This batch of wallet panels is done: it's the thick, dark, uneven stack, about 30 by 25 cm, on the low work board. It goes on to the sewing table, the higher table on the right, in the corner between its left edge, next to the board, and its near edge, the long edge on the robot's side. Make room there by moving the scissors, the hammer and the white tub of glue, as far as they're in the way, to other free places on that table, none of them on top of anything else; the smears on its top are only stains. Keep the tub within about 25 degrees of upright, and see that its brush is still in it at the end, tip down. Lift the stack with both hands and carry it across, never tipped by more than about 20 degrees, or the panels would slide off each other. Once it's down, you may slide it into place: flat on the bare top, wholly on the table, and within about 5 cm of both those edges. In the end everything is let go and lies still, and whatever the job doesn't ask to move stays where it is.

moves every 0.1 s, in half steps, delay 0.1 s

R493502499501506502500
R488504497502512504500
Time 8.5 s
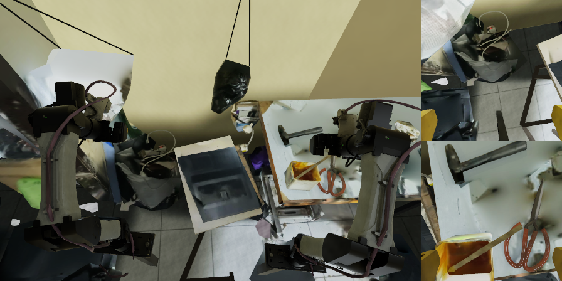C557 R601655346504587549600500491094 L422655359502588548600501493094

R475508494501526508500
R465508490502536510500
R457506489505546511500
R460506485506556513500
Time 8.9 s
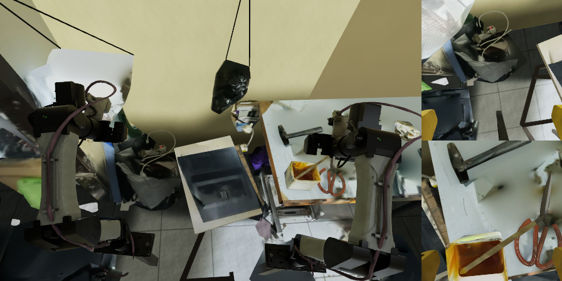C557 R595658346505588548598504482094 L422655359502588548600501493094

R463508486507562515500
R466510487507564515500
R467510486507566515500
R467510486507568515500
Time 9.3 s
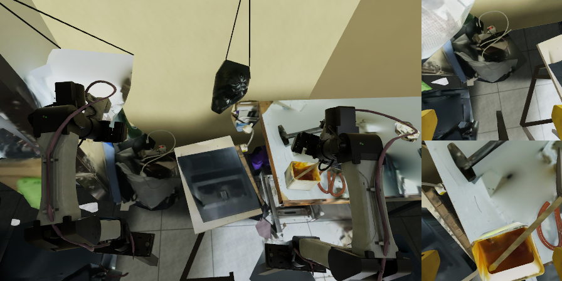C557 R586660344510588547591511460094 L422655359502588548600501493094

R469510485507568515500
R472512482504570514500
R473518479501570513500
R471522480500568511500
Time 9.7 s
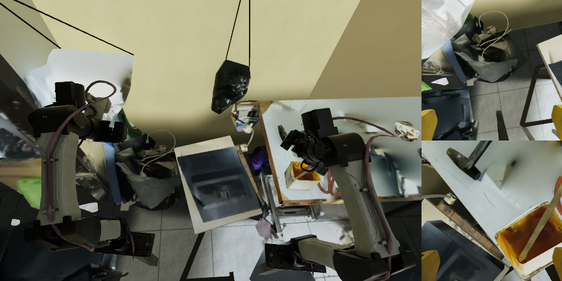C557 R578662343515588546576519438094 L422655359502588548600501493094

R473522479500568511500
R476520480500568511500
R480522480499570507500
R483524481498568505500
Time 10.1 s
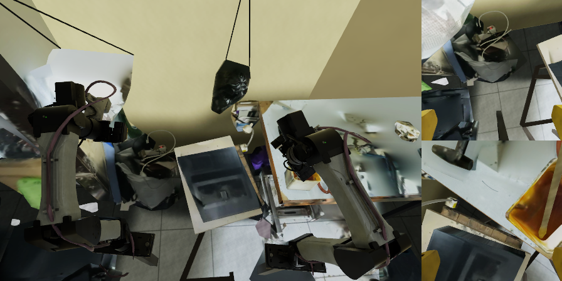C557 R570666341521590539554523419094 L422655359502588548600501493094

R489530481496566500500
R496536482492564497500
R508524483493548494500
R515524484492540493500
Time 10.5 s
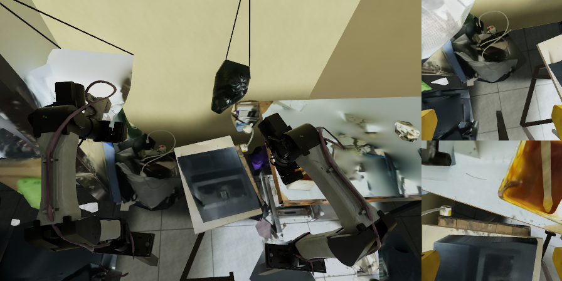C557 R565673340527592529530520407094 L422655359502588548600501493094

R519522483491532491500
R520526482488528488500
R520530482485522487500
R522528481484518485500
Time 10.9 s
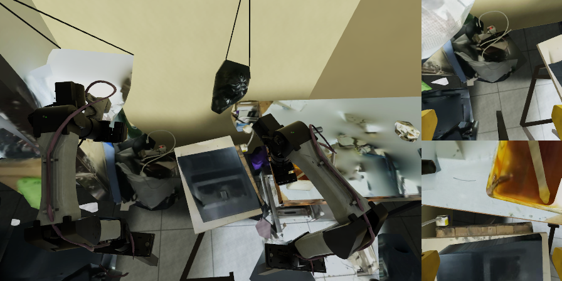C557 R565676340530592523517519403094 L422655359502588548600501493094

R522522481487516486500
R522520481487514486500
R524520480485512487500
R524520480485512487500
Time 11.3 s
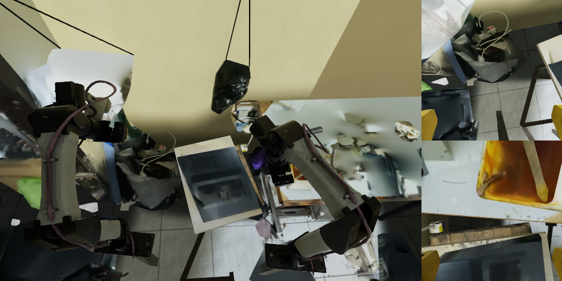C557 R565679340533593519512516402094 L422655359502588548600501493094

R522516481485510487500
R520512480488508488500
R520506480489506490500
R520504480489504490500
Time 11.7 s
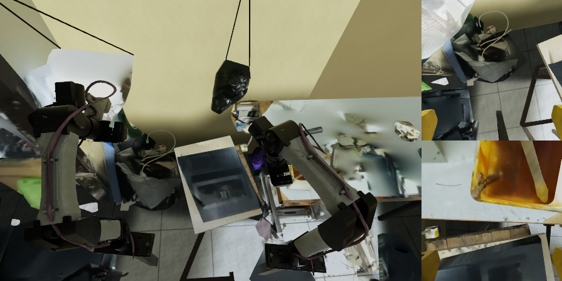C557 R566681340534593516510514401094 L422655359502588548600501493094

R520502480491504489500
R520502480489504490500
R520502480489504490500
R520502480489504490500
R520502480489502490500
R520502480489502490500
R520502480489502490500
R519502478489502490500
R517502479489502490500
R516502482491502491500
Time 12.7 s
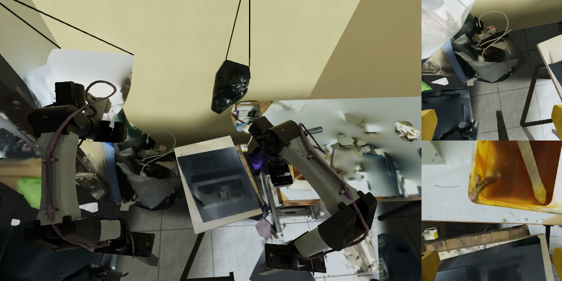C557 R566681340535593515509513401094 L422655359502588548600501493094

R515502484491502491500
R515502484492502493500
R515502484492502493500
R515502484494502492500
R514502487494502492500
R514500487494502492500
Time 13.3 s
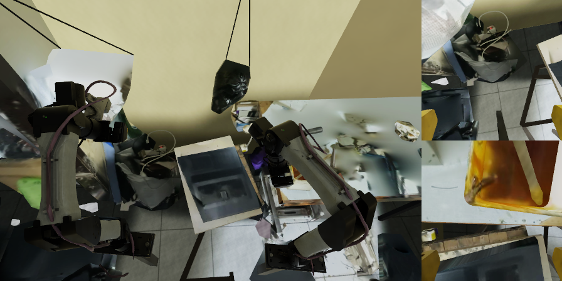C557 R566682339535592514509512401094 L422655359502588548600501493094

R514498487494502492500
R512498488494502492500
R514498487494502492500
R514498487494502492500
R512498488494502492500
R512498488494502492500
R525510487489506490500
R536520483484512485500
R551530481478516481500
R556534479475518478500
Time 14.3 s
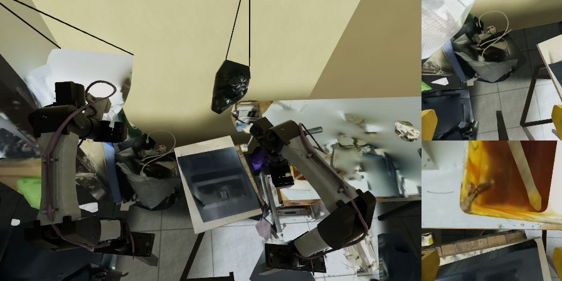C557 R569684339538592509505508400094 L422655359502588548600501493094

R564528477481518478500
R571520477487516477500
R571512478493514479500
R569504486497510484500
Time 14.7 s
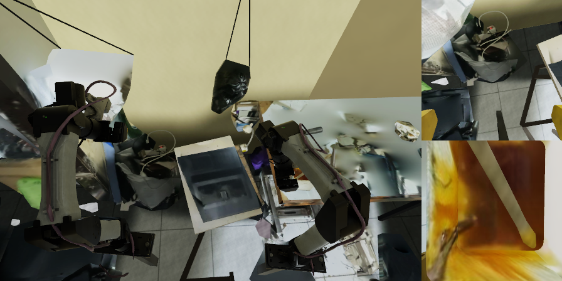C557 R578690336544590497496499400094 L422655359502588548600501493094

R559496491500506487500
R553490491501500488500
R536486492502496490500
R525486493500496491500
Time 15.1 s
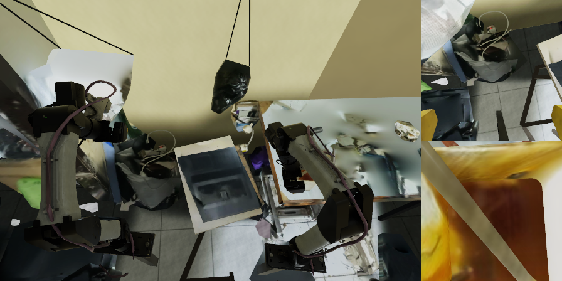C557 R584691336546588495491499400094 L422655359502588548600501493094

R516488493499496492460
R514488492499496492460
R514488492499496492460
R513488490499496492460
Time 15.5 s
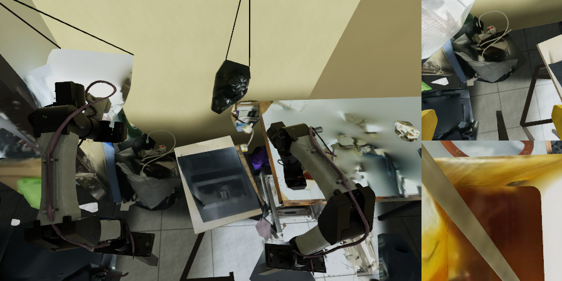C557 R585691336547588496491500400072 L422655359502588548600501493094

R513488490499496492460
R513488490499496492460
R516476491499496492490
R517462490499496492490
R524442489504494494490
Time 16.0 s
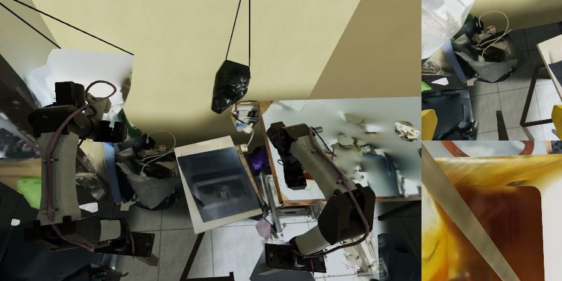C557 R585691336547588496492500400072 L422655359502588548600501493094

R528424489508494494490
R532422488511492495490
R531428486508492494490
R526448484503492492490
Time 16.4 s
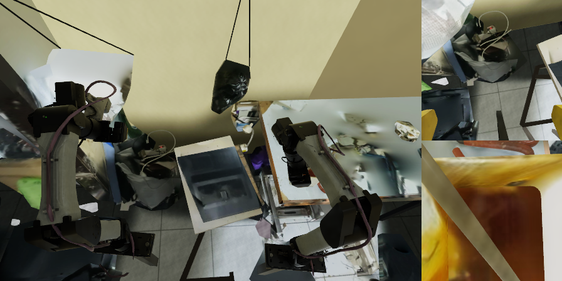C557 R587685337545589501493505400072 L422655359502588548600501493094

R521462488500494491490
R516472491500496491490
R516472491500498491490
R516472491500498491490
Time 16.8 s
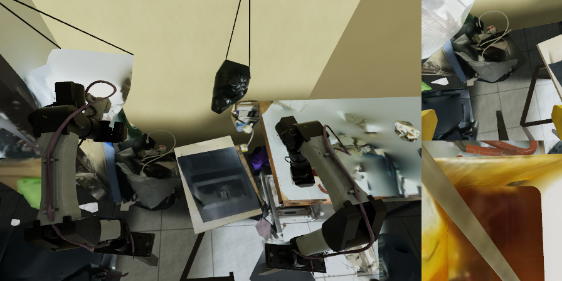C557 R587683336545589502495505400072 L422655359502588548600501493094

R516472493500498491490
R515472493502498490490
R515472493502498490490
R515472493502498490490
R515472493503498492490
R515472493503498492490
R515472493503498492490
R515472493502498490490
R515472493502498490490
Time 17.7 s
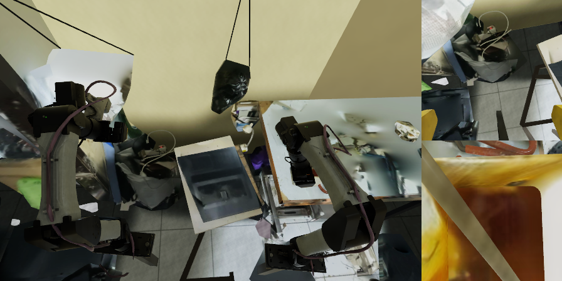C557 R588683336545589502495504400072 L422655359502588548600501493094

R515474493503498492490
R513478494501498493490
R513478494501498493490
R513480494501500493490
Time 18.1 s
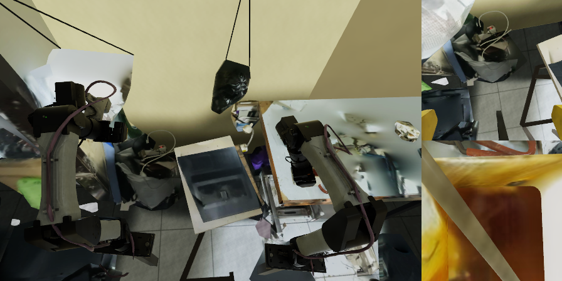C557 R588682336545589502496504400072 L422655359502588548600501493094

R513480494503500492490
R513480494501500493490
R513480494503500492490
R513480494501500493490
R513480494501500493490
R513480494501500493490
R513480494501500493490
R526480495501498493490
R541480494499498494490
R566482494497494493490
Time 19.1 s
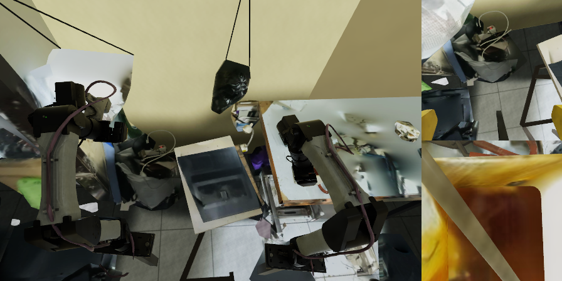C557 R589681336546589503496505400072 L422655359502588548600501493094

R579486499495492494490
R588488506495488494490
R589490512498484495490
R574492519498482496490
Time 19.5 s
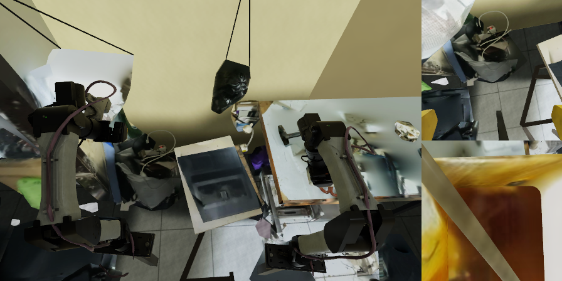C557 R602678334547588498494501400072 L422655359502588548600501493094

R573492521500482496490
R577492524502482495490
R574492528505484496490
R579492530505484496490
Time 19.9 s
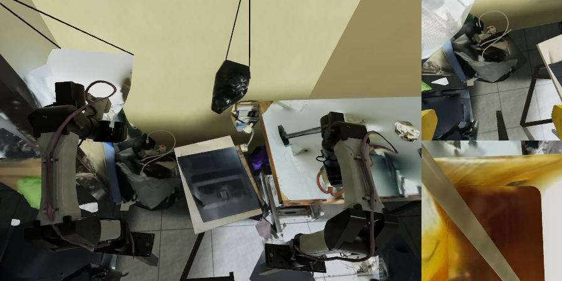C557 R615678333548588497498498400072 L422655359502588548600501493094

R582492535507482497490
R575494539507482497490
R579498543508482499490
R581502547509482500490
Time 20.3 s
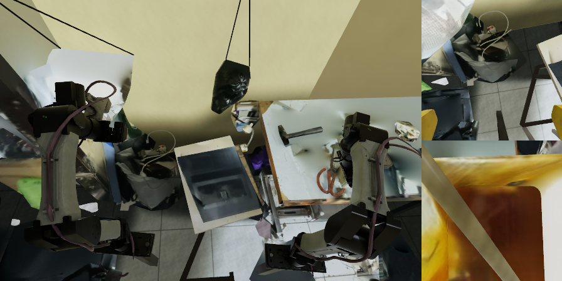C557 R629677332549587496501495400072 L422655359502588548600501493094

R575502549512484501490
R581500549513484499490
R585498551513482499490
R580498551514482498490
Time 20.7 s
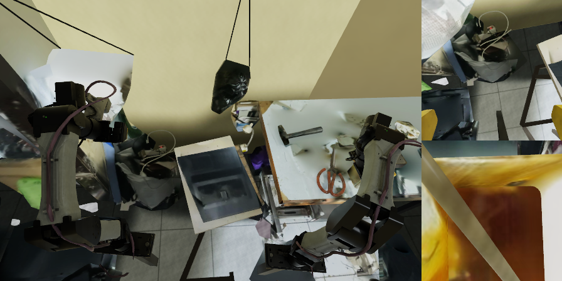C557 R641677332548588496505493400072 L422655359502588548600501493094

R587496551516484497490
R589496552516482497490
R586494553516484497490
R592494553518484496490
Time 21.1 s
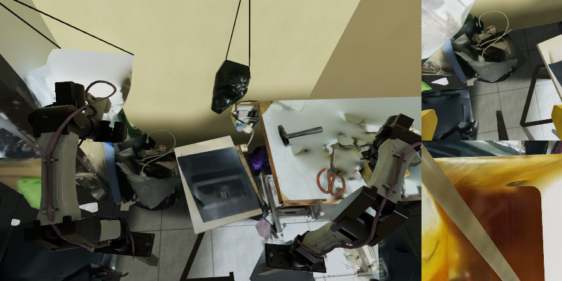C557 R653678333546589497508493401072 L422655359502588548600501493094

R595496554518484496490
R589494552517484494490
R594494552517484494490
R596494551517484494490
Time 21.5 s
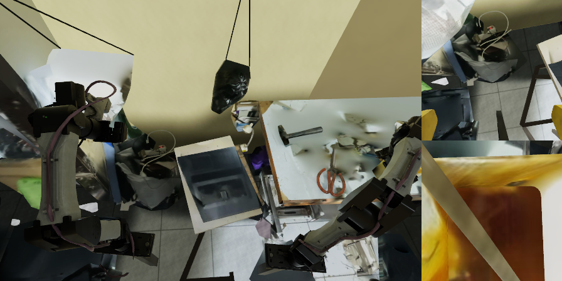C557 R665678334545589499511493401072 L422655359502588548600501493094

R591492551517484494490
R593494545516484493490
R595496545517484494490
R587496546515484495490
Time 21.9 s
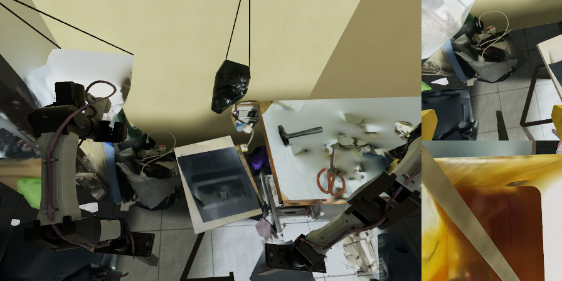C557 R678678336545589501515494401072 L422655359502588548600501493094

R586508544515486495490
R574520541514486496490
R558522540514486496490
R542528538515488495490
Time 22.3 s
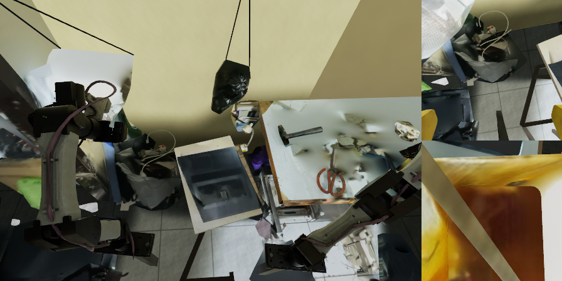C557 R688681336544590502518494402072 L422655359502588548600501493094

R529528540516490493490
R526526543518492492490
R524514542519494489490
R526500543522494486490
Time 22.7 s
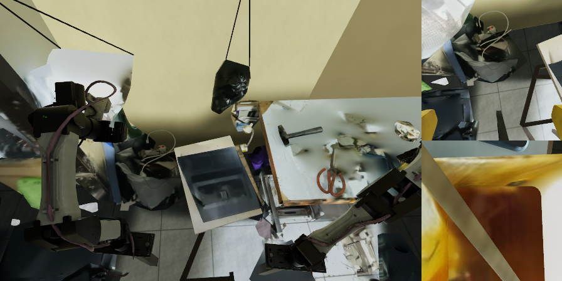C557 R689687336541591501519492402072 L422655359502588548600501493094

R526498543522494486490
R525496539522494486490
R519492537521494488490
R517496536519494489490
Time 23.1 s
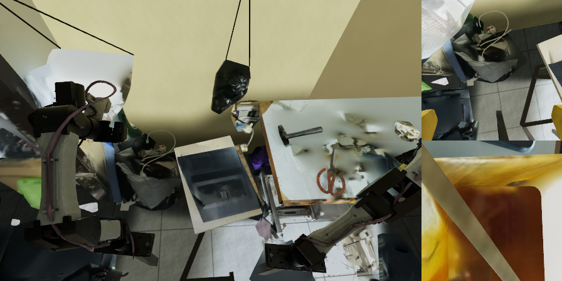C557 R690690337544590502519493402072 L422655359502588548600501493094

R514502535518494492490
R513506534518494492490
R512506532516494493490
R510504533515494495490
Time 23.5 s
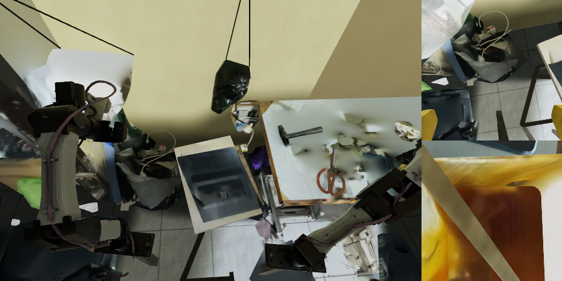C557 R691690337545589504519494402072 L422655359502588548600501493094

R510504531515494495523
R510504531514494496523
R510504531514494496520
R509502529514494496500
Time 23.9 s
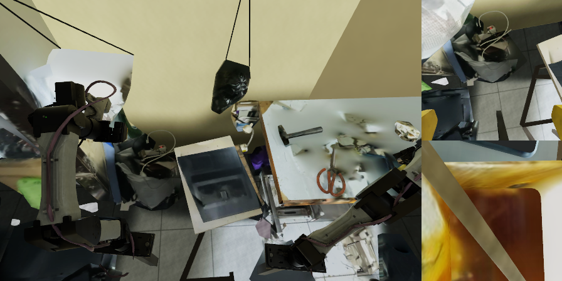C557 R691690337546589504519495402093 L422655359502588548600501493094

R509502529514494496500
R509504529514494498500
R507504530514494498500
R507504530514494498500
R507504530514494498500
R507504530514494498500
R507504530514494498500
R505504526513494499500
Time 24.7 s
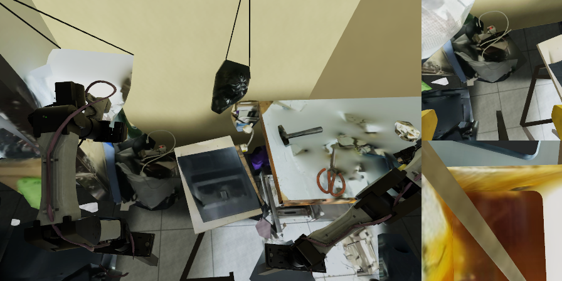C557 R691690339547588506520497402094 L422655359502588548600501493094

R505502520508496499500
R503500512505496498500
R501500508
R501500508
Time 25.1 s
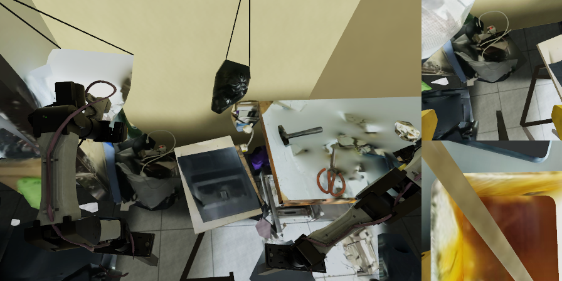C557 R692691340547588509521499402094 L422655359502588548600501493094

R501496508
R502494505
R502494505
R501494506
R501494508
R501494506
R502494505
R502494505
R501494506
R501494508
R501494506
R502494505
R502494505
R501494506
R501494508
R496482500
R491470489
R473448484
